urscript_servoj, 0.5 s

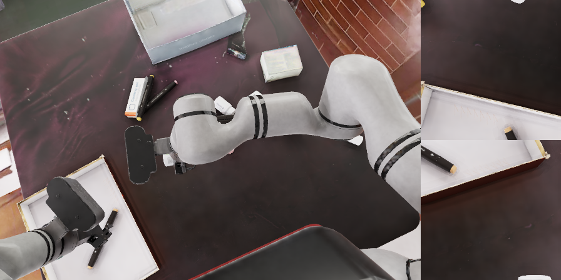R joints 70 110 -129 -77 -126 -81 176, 330 27 88, 16 17 -97, 97 -23 12, 31. L joints -24 -65 123 120 114 74 -168, 253 236 106, 13 -15 -98, -93 -36 -7, 35. Camera 156 1 751, 26 -10 -96, -40 -92 -1
servoj([1.2158, 1.9212, -2.2465, -1.3519, -2.1948, -1.4160, 3.0803]) # right
rq_move(130) # right
servoj([-0.4166, -1.1300, 2.1442, 2.1012, 1.9847, 1.2950, -2.9328]) # left
rq_move(116) # left

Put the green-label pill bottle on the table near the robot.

servoj([1.1019, 1.9057, -2.3034, -1.6412, -2.2044, -1.5150, 3.2336]) # right
rq_move(255) # right
servoj([-0.5988, -1.3142, 2.2168, 1.9246, 2.0206, 1.2537, -2.8004]) # left
rq_move(79) # left
